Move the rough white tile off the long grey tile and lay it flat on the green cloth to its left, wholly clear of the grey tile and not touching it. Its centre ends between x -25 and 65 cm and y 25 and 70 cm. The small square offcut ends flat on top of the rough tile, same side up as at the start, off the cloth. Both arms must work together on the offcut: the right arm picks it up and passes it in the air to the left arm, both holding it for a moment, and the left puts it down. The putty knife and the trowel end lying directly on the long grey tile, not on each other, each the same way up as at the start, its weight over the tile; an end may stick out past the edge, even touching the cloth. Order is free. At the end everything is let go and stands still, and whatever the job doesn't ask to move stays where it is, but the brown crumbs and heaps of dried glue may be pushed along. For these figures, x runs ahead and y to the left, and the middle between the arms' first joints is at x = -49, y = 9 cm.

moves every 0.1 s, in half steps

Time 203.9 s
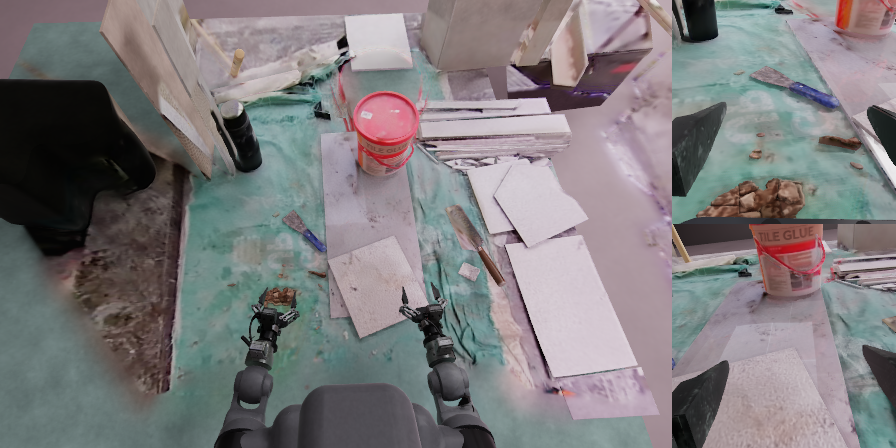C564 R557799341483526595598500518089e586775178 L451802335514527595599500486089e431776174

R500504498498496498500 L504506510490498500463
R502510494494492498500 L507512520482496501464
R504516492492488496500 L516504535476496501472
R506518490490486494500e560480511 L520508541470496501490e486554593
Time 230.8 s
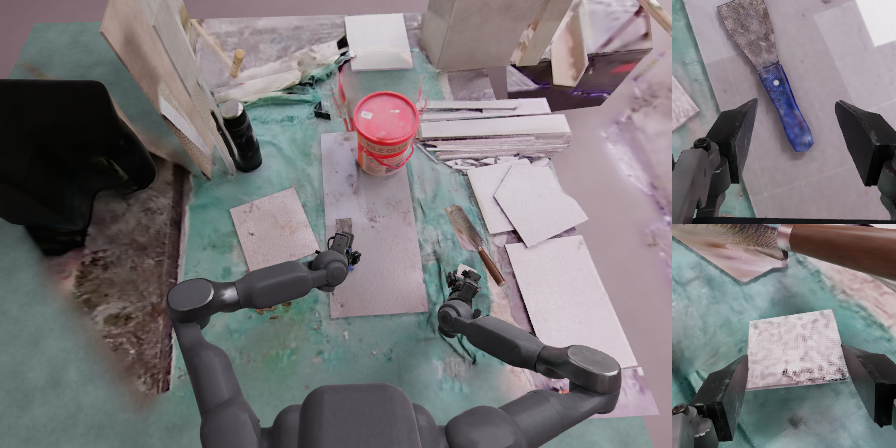C564 R608838361535568565588500453064e638733264 L504813373518584552595499469052e410729301

R488480505e502504492
R502494502
R502496500
R500494502
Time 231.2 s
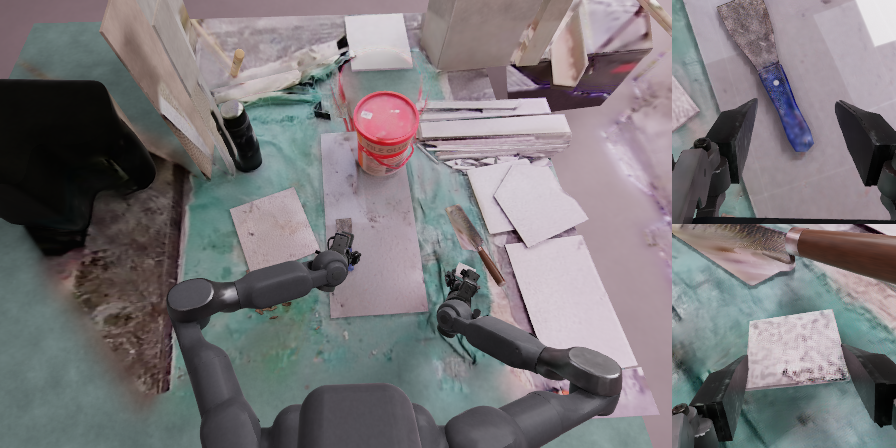C564 R608837361535567565588501453064e638734263 L504813373518584552595499469052e410729301

R500494504
R500496504
R502496502
R502498502
R500500500
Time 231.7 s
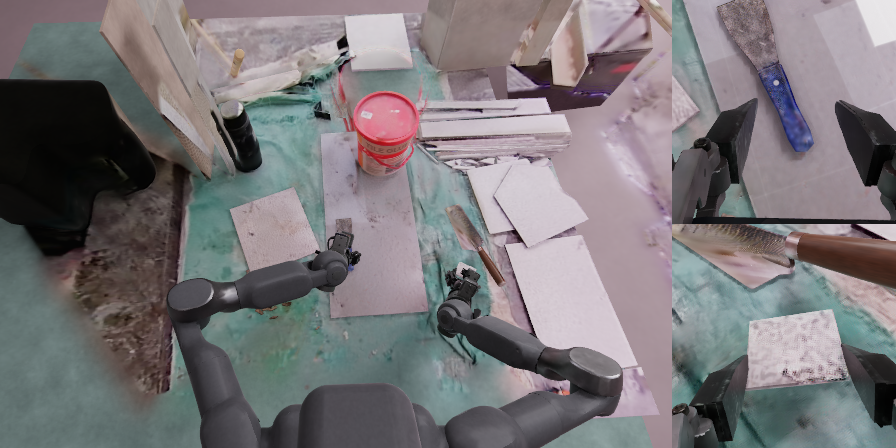C564 R608836361535567565588501453064e639733262 L504813373518584552595499469052e410729301

hold
hold
R488498497500490500490 L504500498502508500536
R478496497500480500490 L508500494502516498536
R470496489498470498490 L511500488502524496528
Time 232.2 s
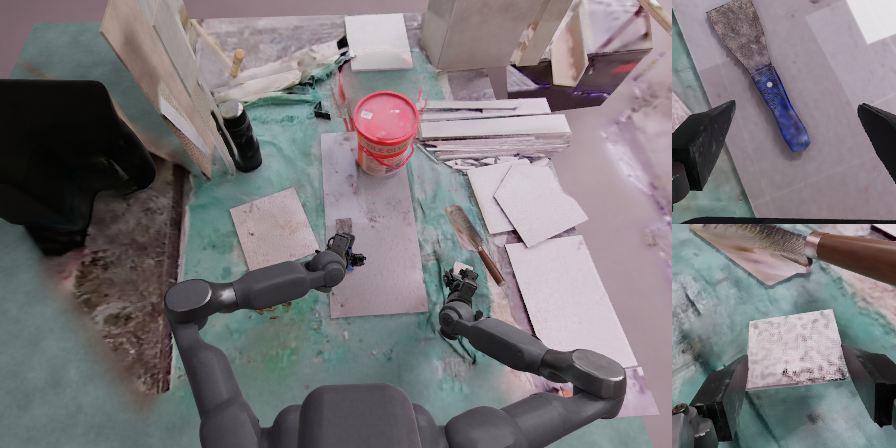C564 R604835362528567569592501462064e640732261 L505812372523583551592498461082e408728300

R467494486500466498490 L515500487502528496510
R465492486500464500490 L515502485502530496500e480464495
R465492486498464500490 L515502485502530494500e484458497
R467492486498464500490 L511500488504530496500
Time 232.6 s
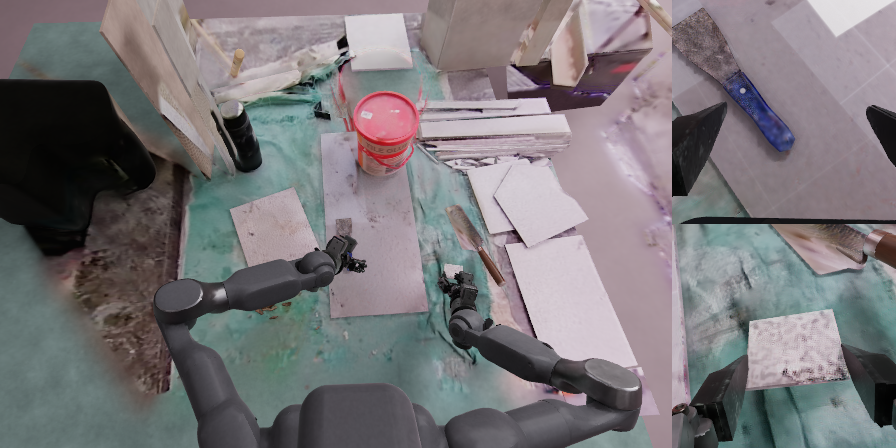C564 R595833360509567574599501488064e643727255 L509812369537581546581496442088e404723298

R464490488500462500490 L511500486504530496500
R467492486500464498490 L513502487502532496500
R467492486500464498490 L511502488502530496500e496468500
R464492488498464500490 L510502490502530496500e500466504
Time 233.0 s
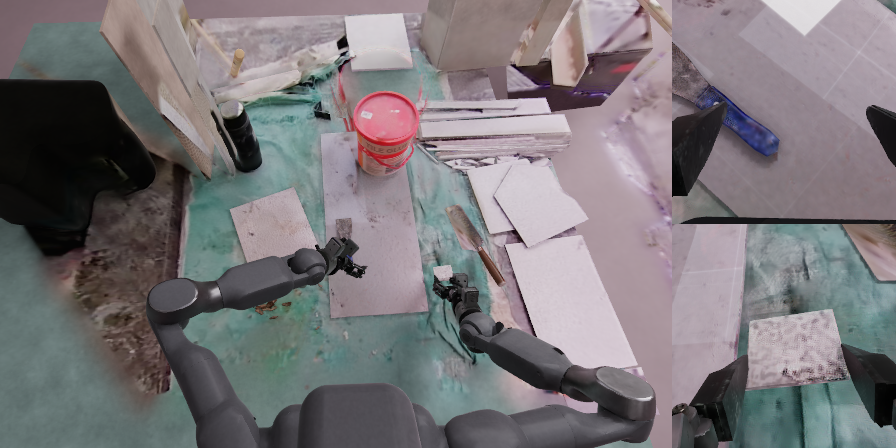C564 R586831357488567574599501516064e645722251 L513812365550578537565494424088e402719298

R468490491498464500490 L510500490504530496500
R472490495500464500490 L512502493504530494500
R472492493500466498490 L514502491504530494500
R472492493500466498490 L510502492504530496500
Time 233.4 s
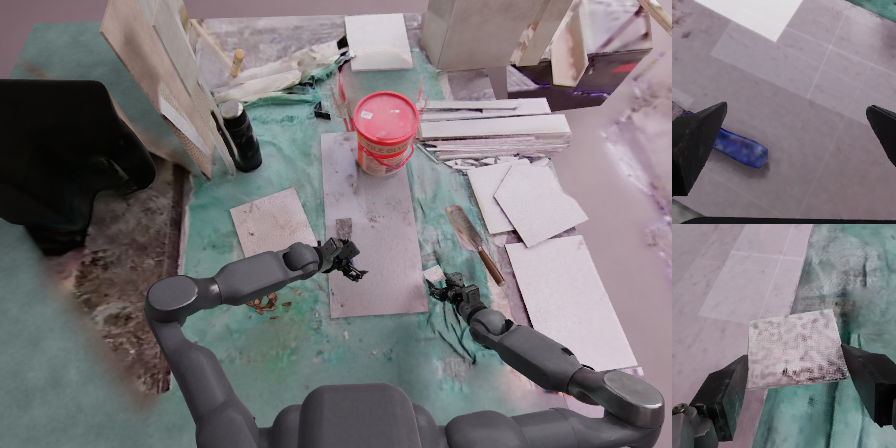C564 R579830355471567568592501539064e645720248 L515813363559576528548495413088e402716298

R468490493500464500490 L514500491502530496500
R472490495500464500490 L514500493502530494500
R472490497502464498490 L514500495504530494500
R470490499502464498490e498512504 L512502495504530496500
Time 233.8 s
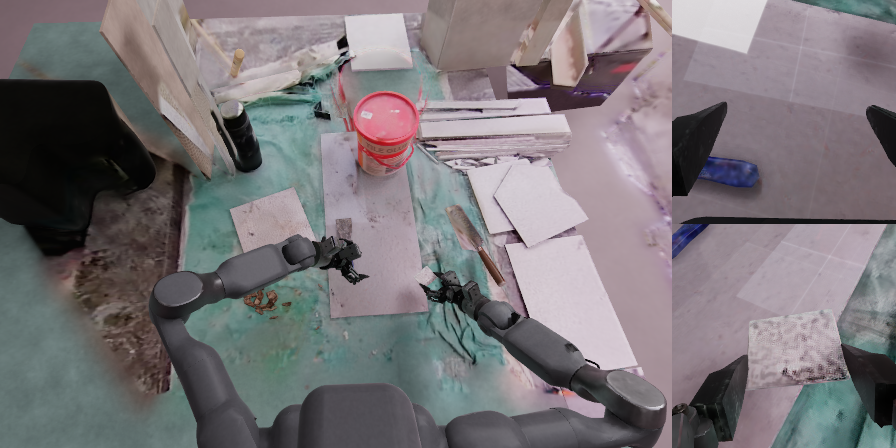C564 R570828353451567556576500565064e645719249 L519813359568572513524495403088e406715300

R464490496500464500490e496516510 L514500493504530496500
R464492496500466500490 L516500493504530494500
R466494494500466500490 L516502493504530494500
R464490498502464500490 L518506493504530494500
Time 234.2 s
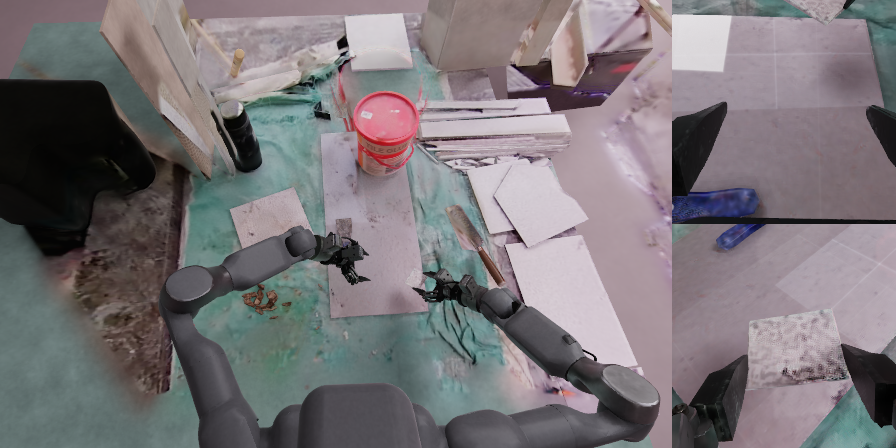C564 R562826350438567541556501583064e644722252 L523812356572569498500497400088e411715303

R462488500502464500490 L521510489502530496500
R456488502500464500490 L527518489502528496500
R450486502502464500490 L533520489504528494500e543538518
R448488508502470502490 L533528489502518496500e536542512
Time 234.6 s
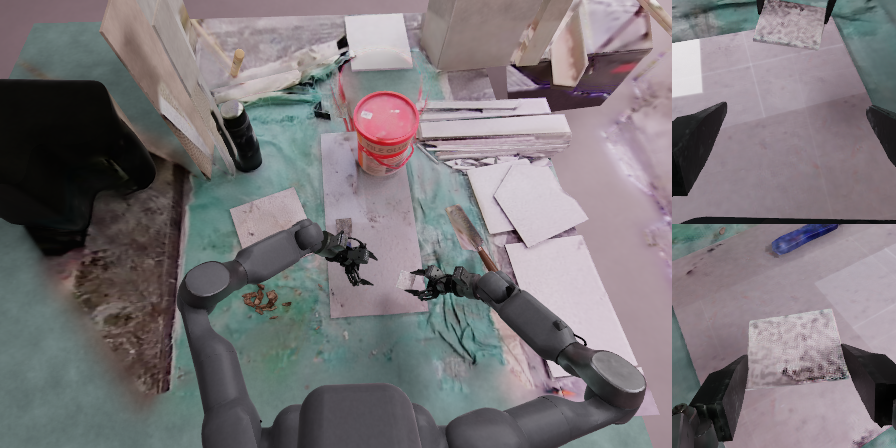C564 R553824348430567524532500595064e642725260 L528815353572568485480500402088e419719307

R452492508500478502490 L532526495500506498500
R460494508502484500490 L528524495500504498500
R474494507502490500490 L520514497
R480496507e492516510 L516514497
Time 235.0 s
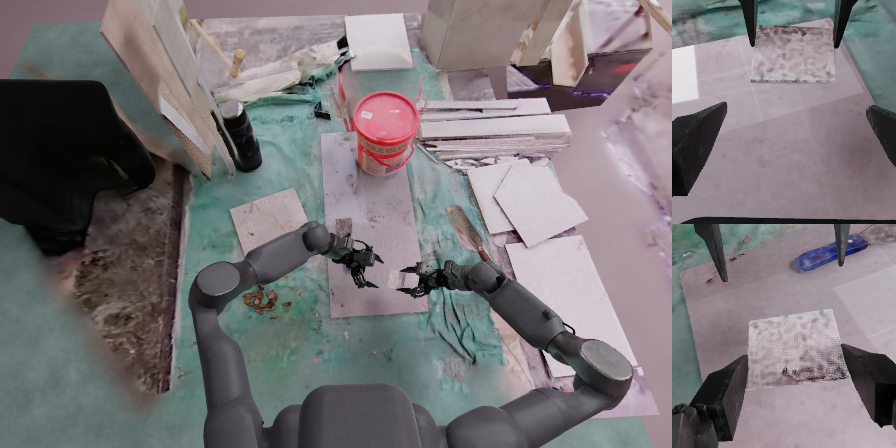C564 R546823349428567517523500597064e639728265 L533819352572567483477500403088e423723308

R482500507e494516508 L516512499
R480502503 L516512497
R482502501498498500490 L512510499
R480500501 L512510499
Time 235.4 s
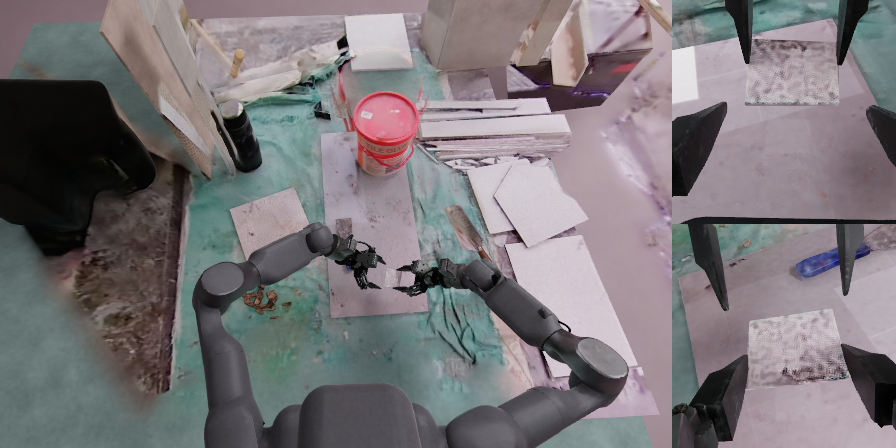C564 R542823350427567516522500598064e638730267 L535821351572567483477500403088e425725309

R482500503 L512510499e504522498
R484500503 L512510497e504522496
R488498503 L510506496
R492498502 L504504500
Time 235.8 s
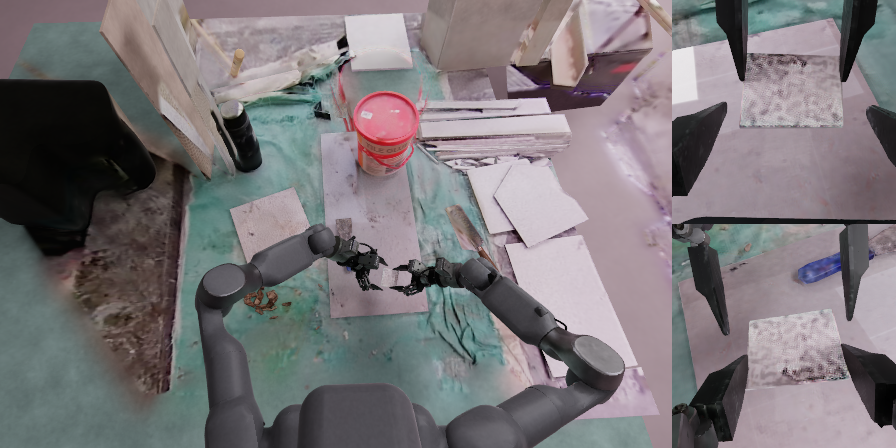C564 R540823350427567516522500598064e637730268 L536822351572567483477500403088e425727308

L504502502
L504500500
L504500500
hold
hold
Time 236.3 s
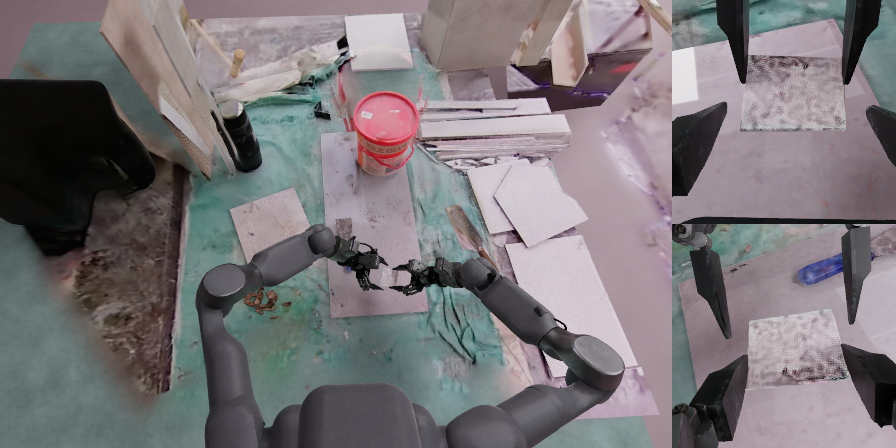C564 R540823350427567516521500598064e637730268 L537822351572567483477500403088e425727308

hold
hold
hold
L500500502500500500488
L500500504500500500488
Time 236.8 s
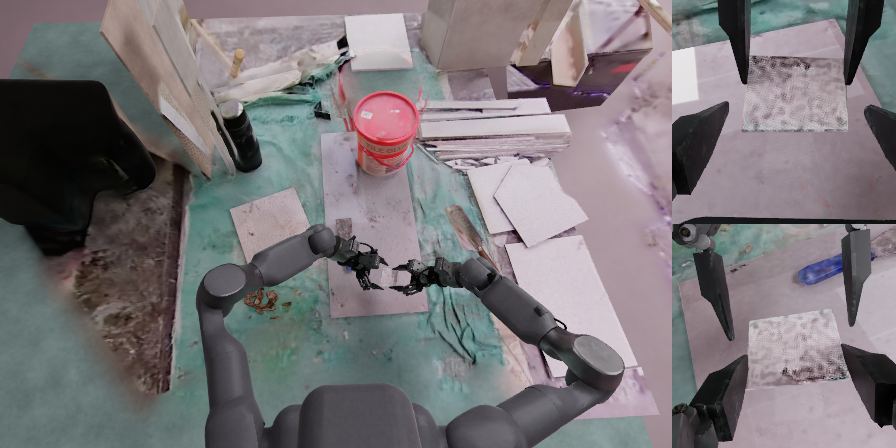C564 R540823350427567516521500598064e637730268 L537823351572567483477500403082e426728308

L500500504500500500460
L500500500500500500460
L500500498500500500460
L500500500500500500460
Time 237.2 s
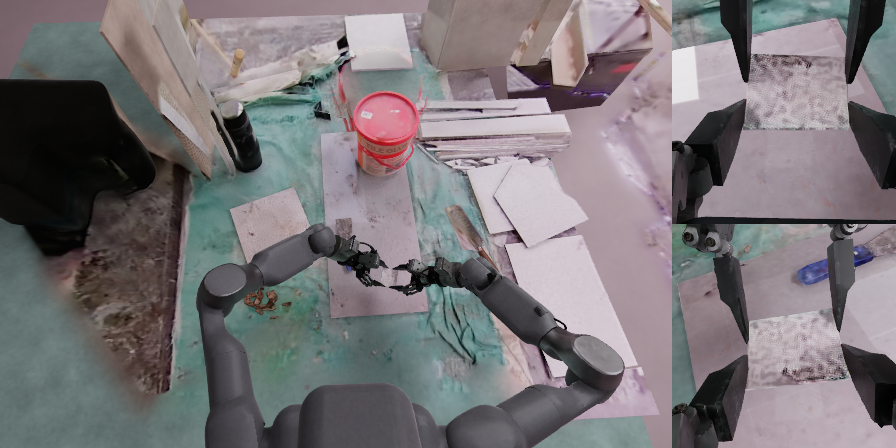C564 R540823350427567516522500598064e637730268 L537823352572567483477500403064e426728309

L502498500500500500460
L500500500500500500460
hold
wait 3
R500500498500498500517
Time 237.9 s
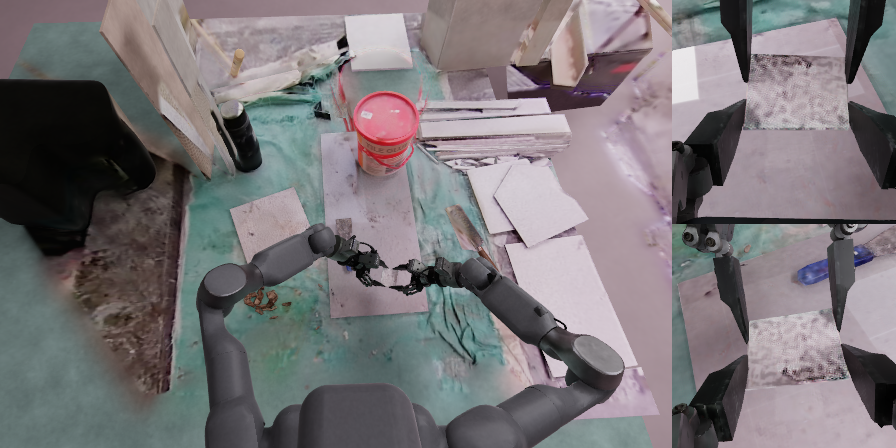C564 R540823350427567516522500598064e637730268 L537823352572567483477500403064e426728309

R500500498500498500517
R500500500500498500515
R502502500500500500506
R502502500
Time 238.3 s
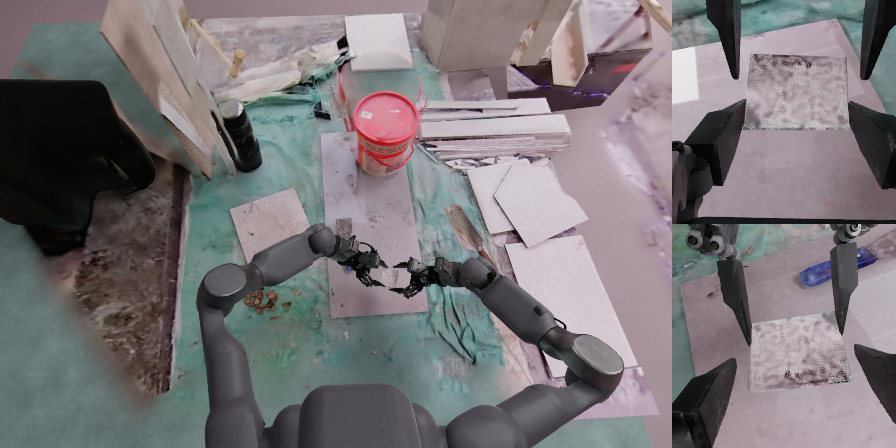C564 R539823350427567515521500598080e637730268 L537823352572567483478500403064e426728309

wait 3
R514490497
R528478495
R540472500504504494500 L480500509500492500490
R542472506506508490500 L459502518500482500490
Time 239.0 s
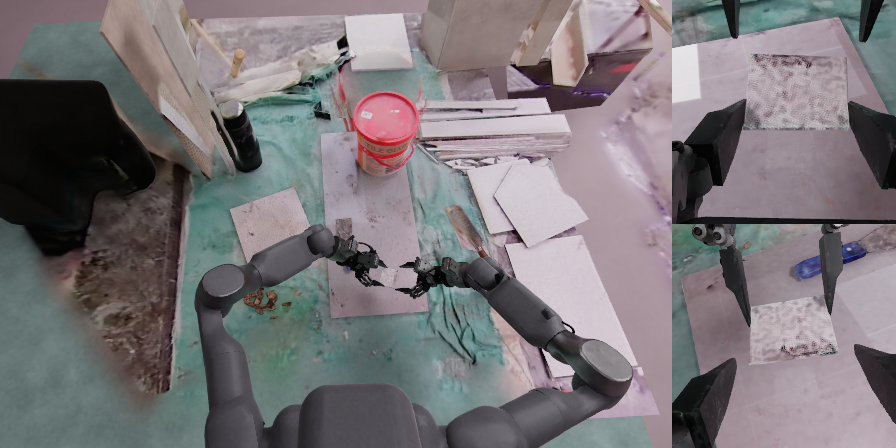C564 R546820350429569517523499597080e639727264 L535823353573567486481500402064e423728308

R544480506509512486500 L441504527500476500490
R546488510511516482500 L439502525500474500490
R544492508511516482500 L437502523498474500490e438510465
R540492508511514482500 L437500523498474500490e440512463
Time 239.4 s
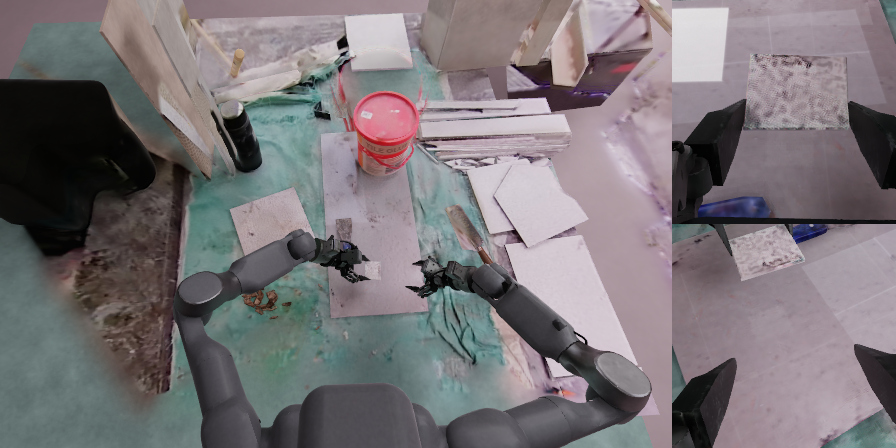C564 R556819352441575529533489594080e643723258 L521824359574568500500500400064e412728302

R544492510511516480500 L441500525500474498490
R542492512511516480500 L443502523500476498490
R540492510511516480500 L441504523498476498490
R540494510511516482500 L439504525498476500490
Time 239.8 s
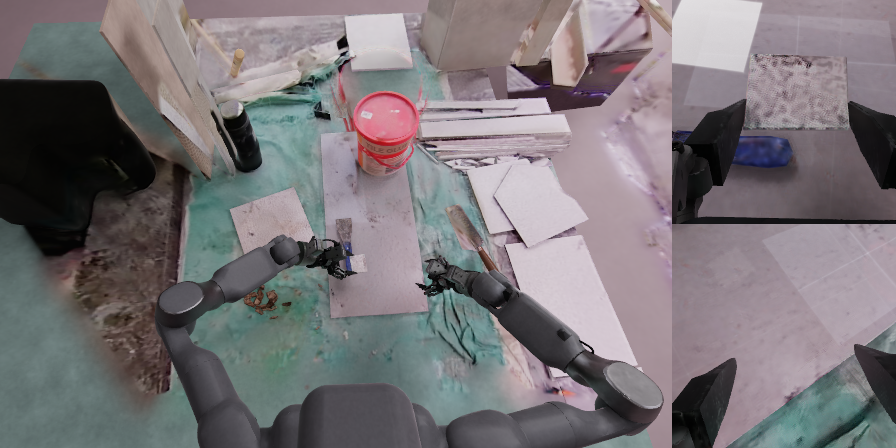C564 R565818355456580542542477588080e644720253 L509825364573567513517500401064e402729296

R542494510509516482500 L437504525500476500490
R544498508509516480500 L439504525500478500490e463512466
R542498508511516480500 L439506525500480500490
R540498506509514482500 L441504529500480498490
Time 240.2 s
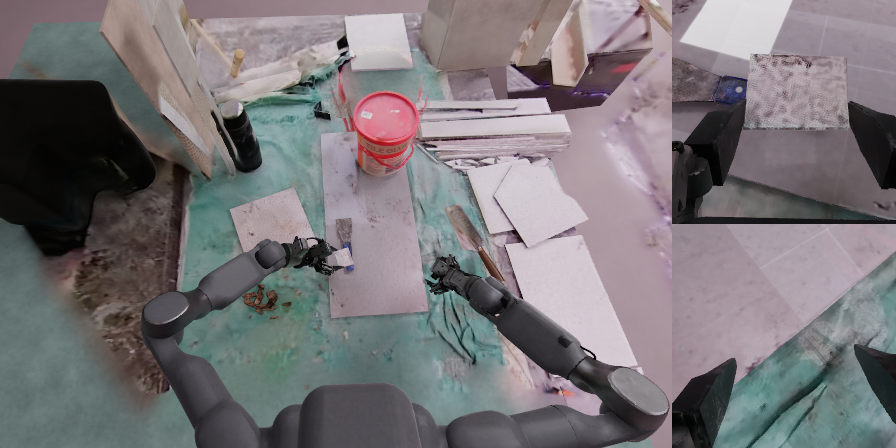C564 R575818358473581552548464580080e645719251 L496826370570567524532500405064e395730290

R542502506509514482500 L439504531500482498490
R544502508509516480500 L435506531500482500490
R542506506509516480500 L432504533500482500490
R538506506509516482500 L434504533500484500490
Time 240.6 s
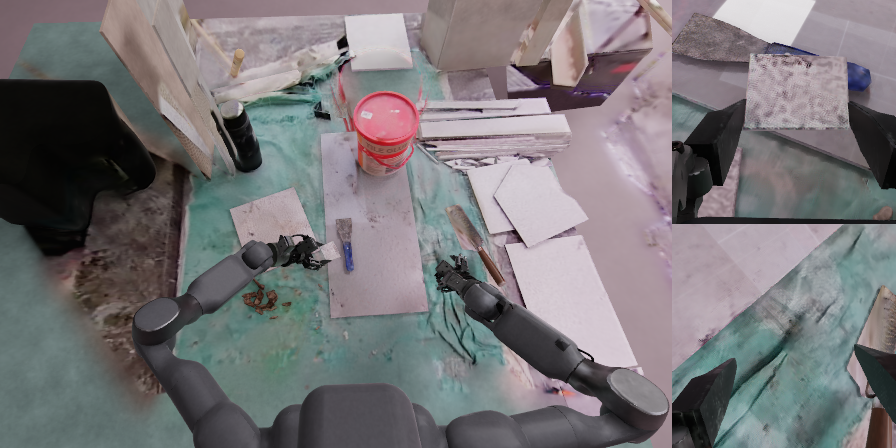C564 R585817361490580560551453572080e645719250 L486826375568567531542500409064e392730286

R538510504509516482471 L434506535500484500490
R538510506509516480471 L434506535500486500490e487516481
R538512506507514480477 L434508533500486500490e489518481
R540506512509514480493 L434508535500486500490
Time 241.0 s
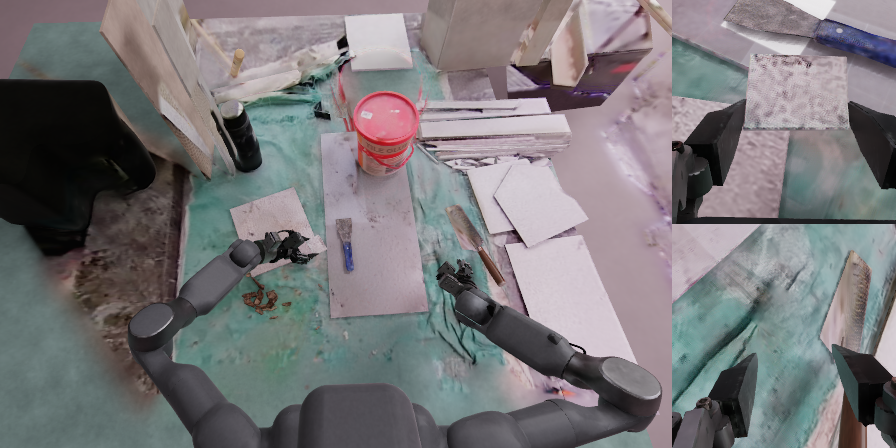C564 R594820362508576564552442562052e644718256 L473828381564567537550500413064e390732283

R545502516511514480500 L434508535500488500490
R547508514509514478500 L432506535500490500490
R548510512509516478500e477488559 L430506535500490500490
R545510516509516478500 L430506537500488500490
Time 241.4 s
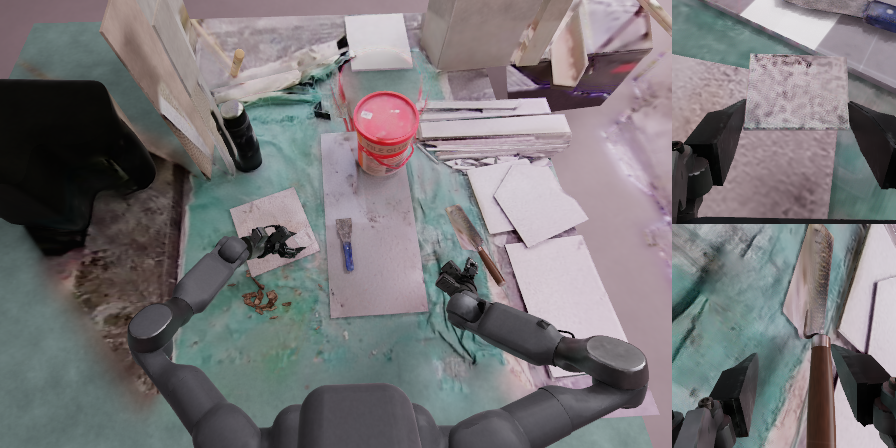C564 R604821364526568568550430551051e640714266 L461829387562567541555500417064e389733282

R545512514509514480500 L432508537500488500490
R544516512509514480500 L436508535500490500490
R528514503505510488500e480500537 L459504522500494500490e502514496
R520512505502508492500e478494541 L463504520500494500490e502516496
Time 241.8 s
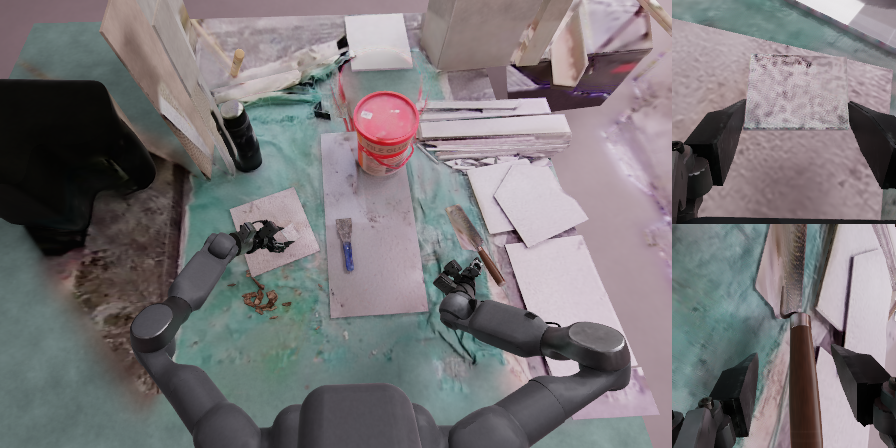C564 R613823366542560568546421542051e636717275 L449831394559567545561500420064e390735283

R526504511505508488500 L465504518500494498490
R526506511507508488500 L459504520500492500490
R516508505502504492500 L471502515
R510508502500504496500e479486531 L479502511
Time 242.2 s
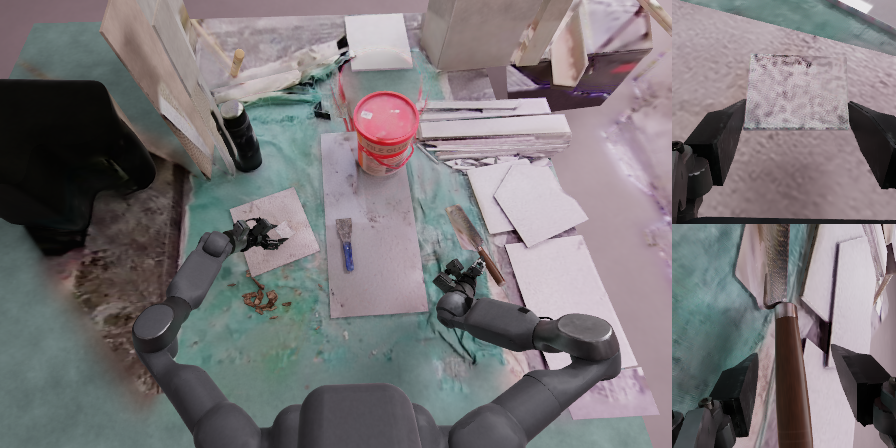C564 R618824367548556567543418537051e633717280 L443831397557567547563500423064e391736283

R510504502502504496500e476478537 L481502511500498500490
R506496508502500494500 L481502511
R508498506 L486500509500496498490
R508500504502502498500e481484525 L486500507
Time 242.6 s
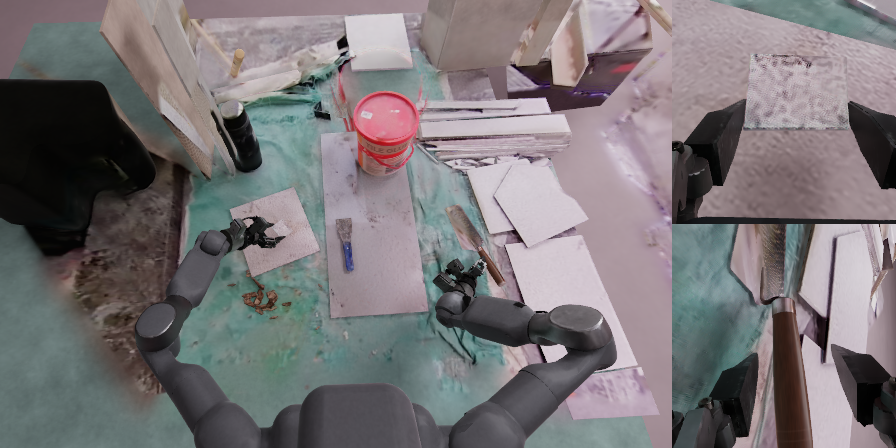C564 R619825368550554567541416536051e630715284 L440832398557567548564500423064e392736284

R508500504502502496500e474480533 L484502507
R504496506502500494500 L486500509502496500490
R504496506 L490500508
Re487490515 L496500502
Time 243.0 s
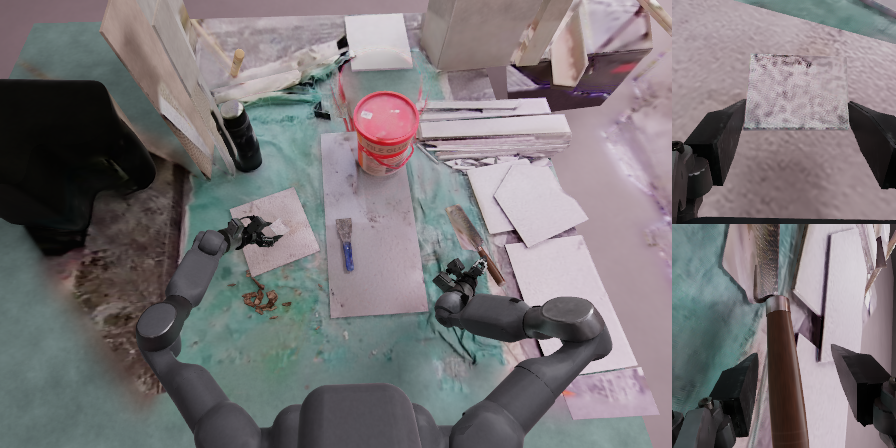C564 R620825368552552567540415534051e627713288 L438832400556567549566500425064e392737284

Re487490515
R498498504
hold
hold
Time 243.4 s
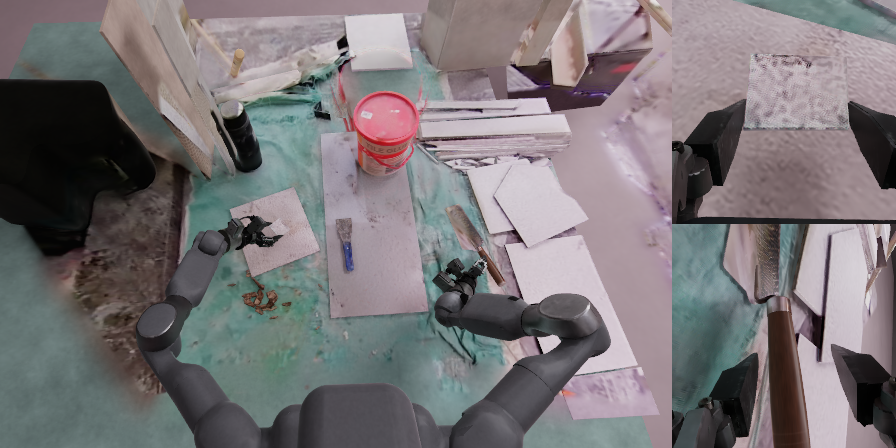C564 R620825369552552568540415534051e625712289 L438832400556567549566500425064e392737284

hold
hold
hold
hold
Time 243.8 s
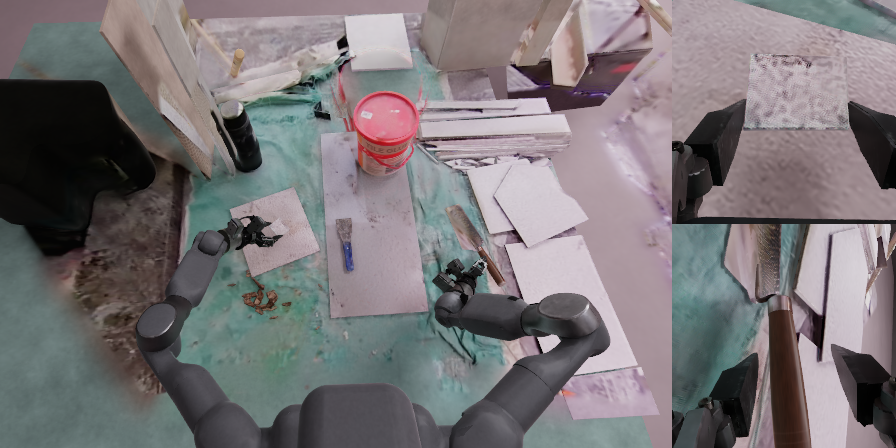C564 R620825368552552568540415534051e625711290 L438832400556567549566500425064e392737284

hold
R511518515500504500500 L500522500
R521536529500506500500 L500544500
R530546539 L502552496
R536546542500504500500e465518532 L498546496
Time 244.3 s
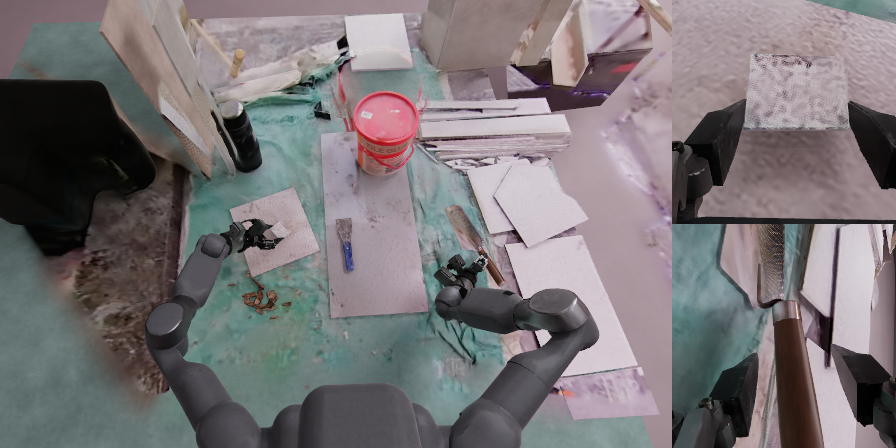C564 R624831374554552566542415533051e621715293 L438839400556566549566500425064e395741285

R538538540e467514531 L496530498
R532530537 L498522498
R521518519498500498460 L502510500498502500519
R510508504498500498460 L504504500498502500519
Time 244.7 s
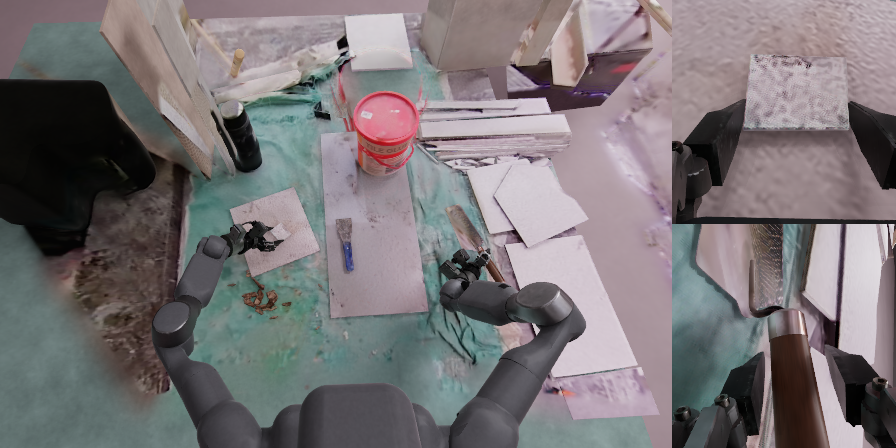C564 R629836380555552565542415533034e617717297 L437842400556567549566500425070e398743286

R500504498500500500460 L502500500500500500517
R500502498500500500476 L502500500500500500507
R500502498500500500476
R500502498500500500476
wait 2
R500482500 L496476494
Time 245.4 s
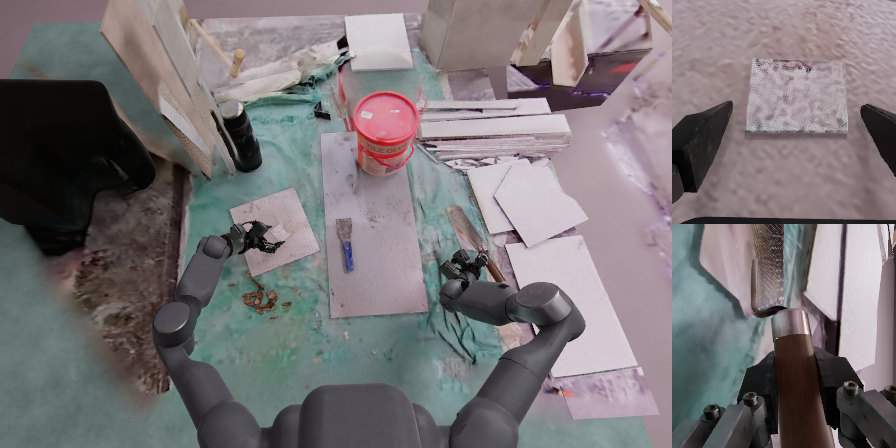C564 R629836380555552565542415533026e617717297 L438842399557567549566499424082e397742286

R500462500 L490450490
R500452502 L480434489
R500454508 L485440487
R500464506e496466504 L491450486
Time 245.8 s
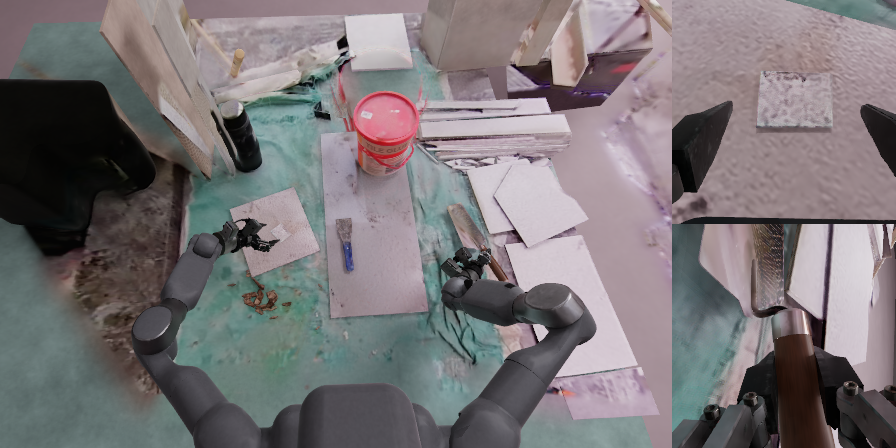C564 R630830379555553565542416533026e619712295 L434831397556567549566499425082e390736281

R500472506e490468510 L492460490
R498478508 L494474494e485496481
R496486508 L494480494e487498483
R498492506 L494482492
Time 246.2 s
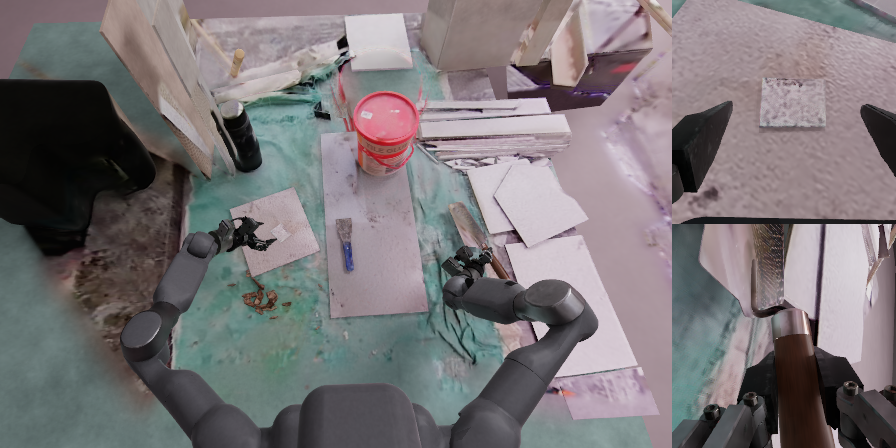C564 R630827379555553565542415533026e618708296 L433826395556567549565500424082e386734278

R498492504e485486511 L492484492
R498492506e483484513 L494482498
R496490508 L496482498
R500494504 L494484496
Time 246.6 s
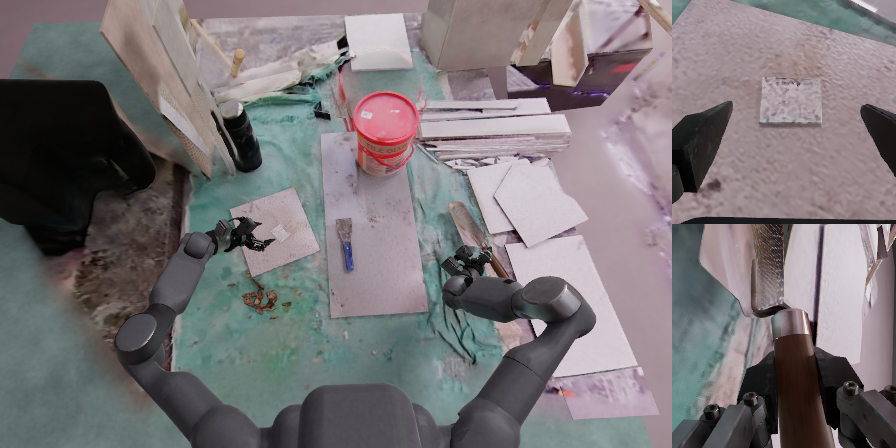C564 R629827380555552565542415533026e617707298 L432824394556567549565500424082e385733276

L494484496
L494488498
Re485490511 L498492500
Re485490511 L498496500
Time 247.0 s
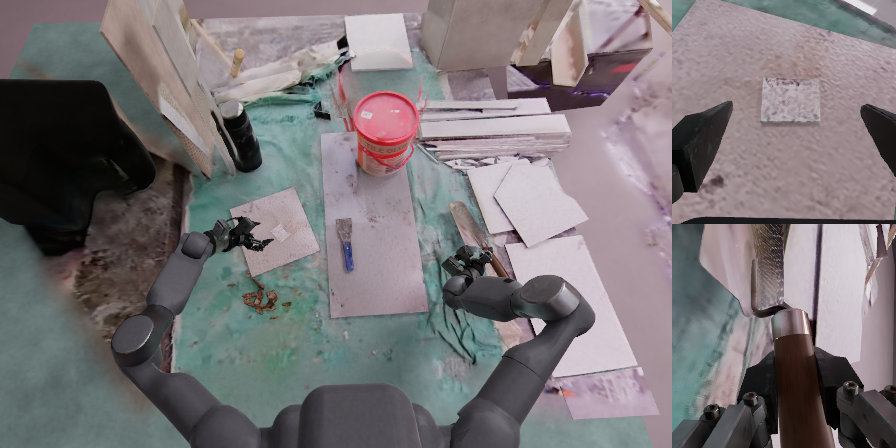C564 R630827380555552565542415532026e616706298 L431822393557567549565499424082e384732275

hold
L498496502
L498496502
hold
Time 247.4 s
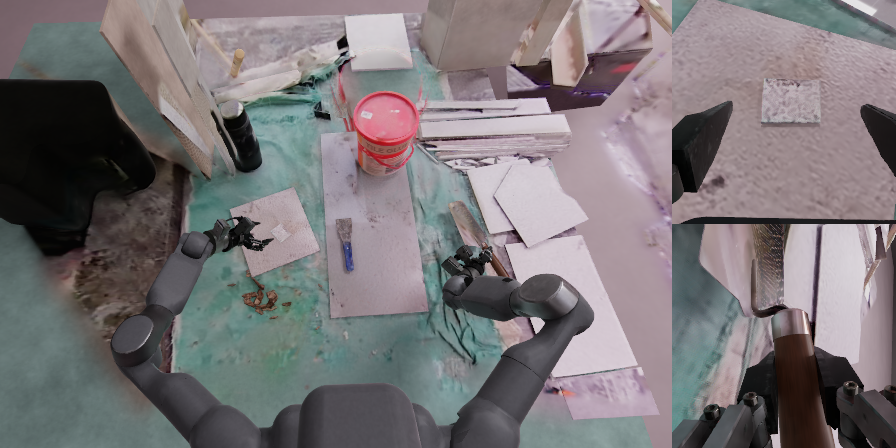C564 R630826380555552565542415533026e615706299 L431822394557567549565500424082e384732275

hold
hold
hold
hold
R474500495
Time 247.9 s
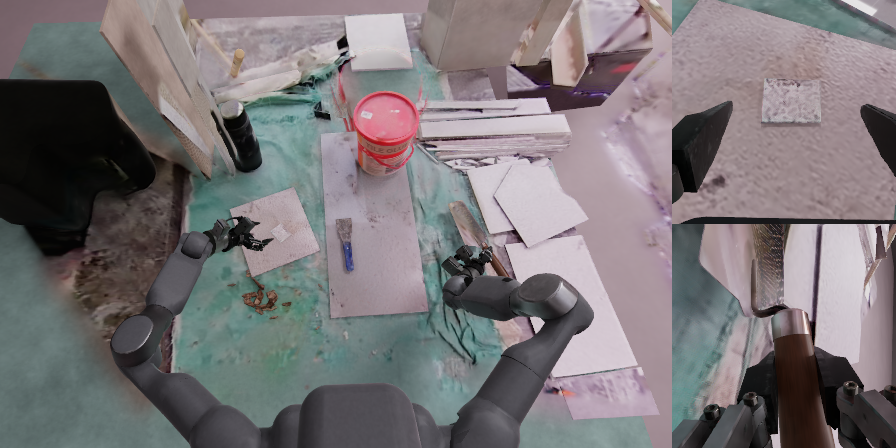C564 R630826380555552565542415533026e615706299 L431822394556567549566500424082e384732275

R450500492
R428504489
R425506487
R425506485
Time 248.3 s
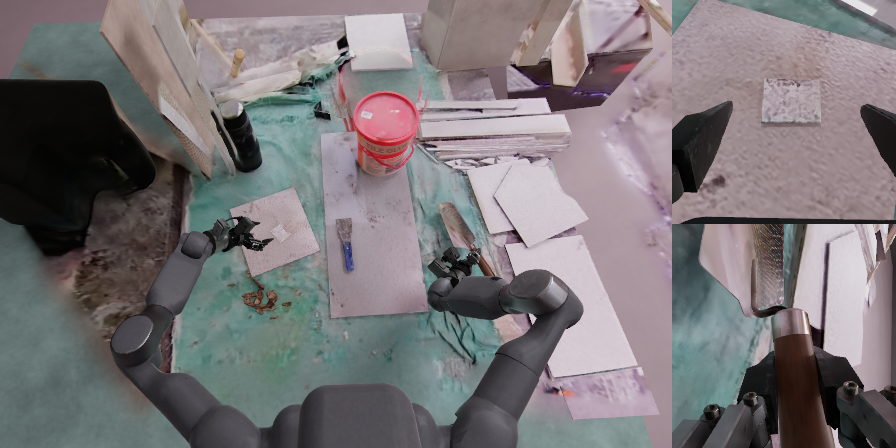C564 R619826378555552565542415532026e611707302 L431822394556567549566500424082e384732275

R423504487
R423504485
R423504485e455506528
R425506485e449504530
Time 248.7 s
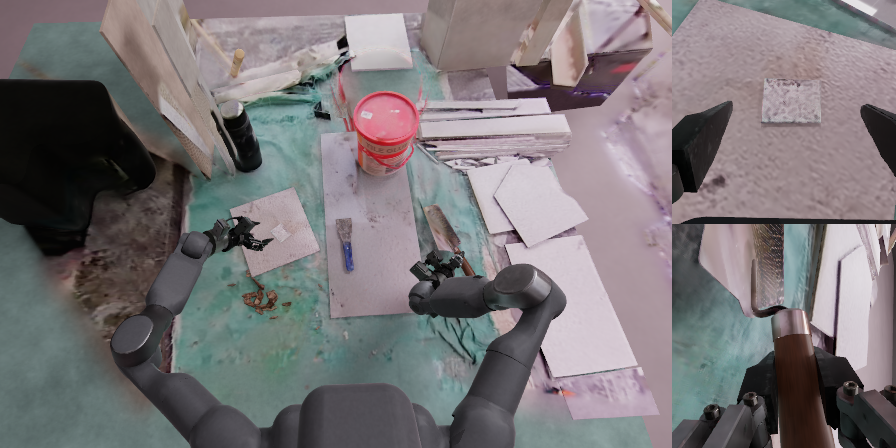C564 R603826375555552565542415532026e603709307 L431822394556567549566500424082e384732275

R424502489
R426502489
R423504487
R423506485e437502527
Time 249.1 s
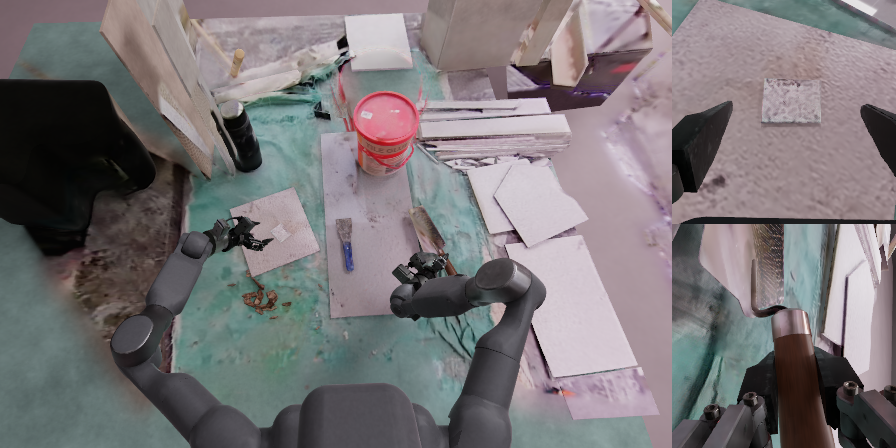C564 R589826372555552565542415532026e594711311 L431822394556567549566500424082e384732275

R423504485e427496529
R424498491
R426496493
R426502489
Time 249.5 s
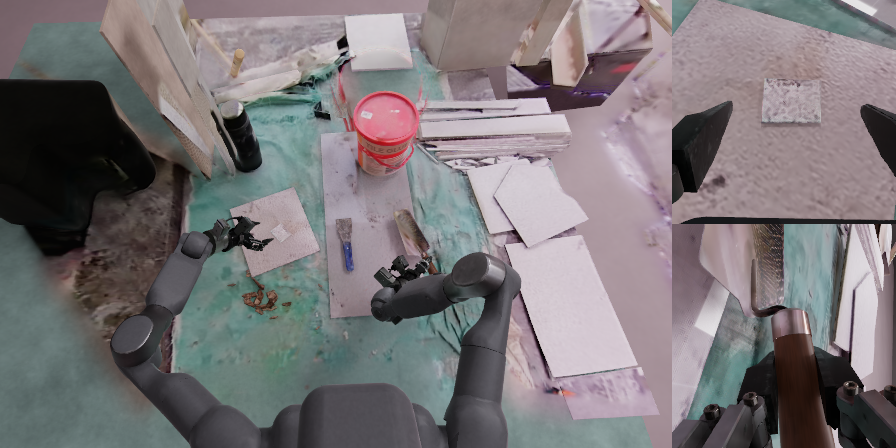C564 R575826369555552565542415532026e582711316 L431822394556567549566500424082e384732275

R427504487e431504515
R427506487e425502515
R424502493
R444520495
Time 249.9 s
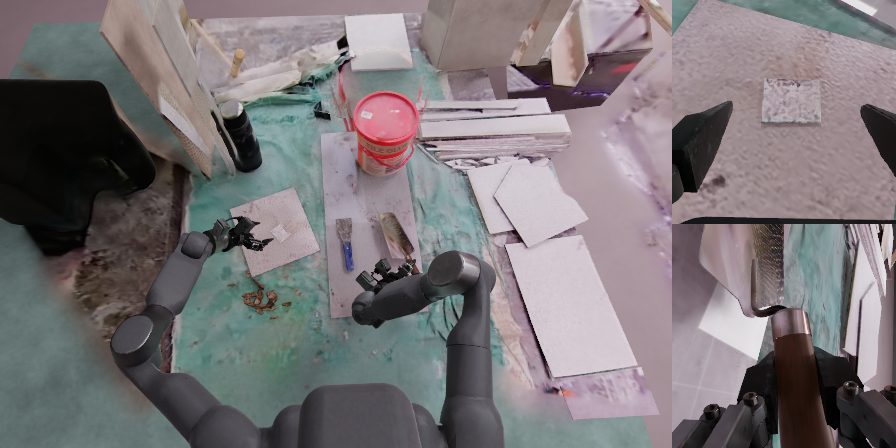C564 R562827367555552565542415532026e571712318 L431822394556567549566500424082e384732275

R458542494
R482542495
R494532498
R502516500500500500523
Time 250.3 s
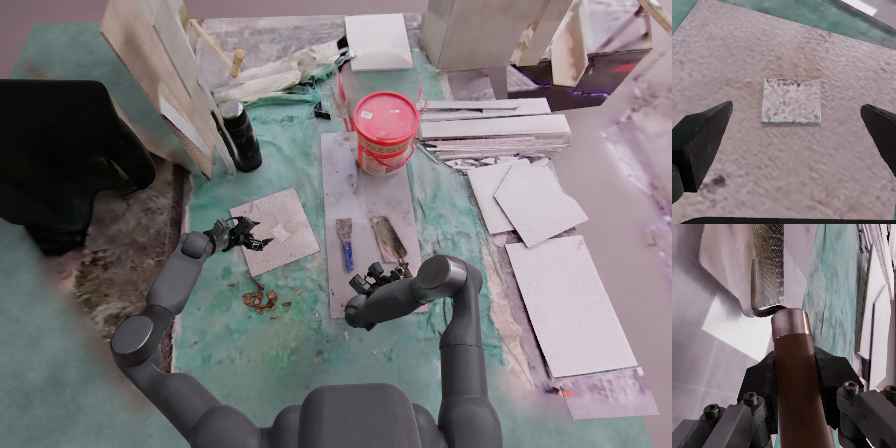C564 R557834366555552565542415533026e566719318 L431822394556567549566500424082e384732275

R502508500500500498523
R502502500500500498521
R500506496498500500508
R502506494
